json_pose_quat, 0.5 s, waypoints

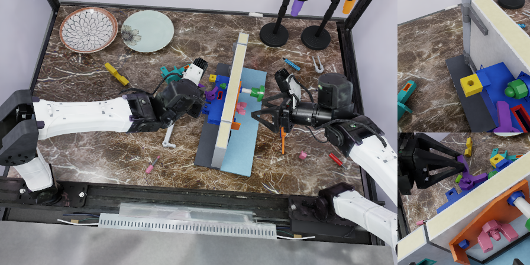R 220 -181 220, 29 86 -43, 77 -48 -43, 68. L 290 -15 186, 75 -42 -51, -49 -87 -1, 23. Camera -156 -26 926, 39 1 -92, 6 -100 2
{"right": {"position": [0.220, -0.181, 0.220], "rotation": [0.409, -0.787, -0.308, -0.345], "gripper": 0.068}, "left": {"position": [0.290, -0.015, 0.186], "rotation": [0.122, 0.840, -0.222, 0.479], "gripper": 0.023}}

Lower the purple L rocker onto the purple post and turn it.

{"right": {"position": [0.220, -0.182, 0.220], "rotation": [0.408, -0.787, -0.308, -0.345]}, "left": {"position": [0.301, -0.022, 0.188], "rotation": [0.223, 0.767, -0.407, 0.443], "gripper": 0.011}}
